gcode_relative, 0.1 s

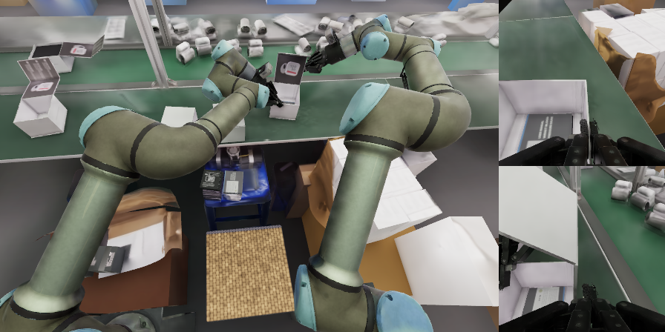R 876 -314 151, 19 74 -64, 97 -25 -1, 0. L 753 -211 83, -20 -74 -64, -97 26 0, 4. Camera 74 9 737, 51 -8 -86, -10 -99 4

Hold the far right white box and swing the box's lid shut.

T1 G91 G1 X-5.8 Y2.2 Z1.7
T2 G91 G1 X0.0 Y0.0 Z0.0 A0.0 B0.0 C0.0 S0.0
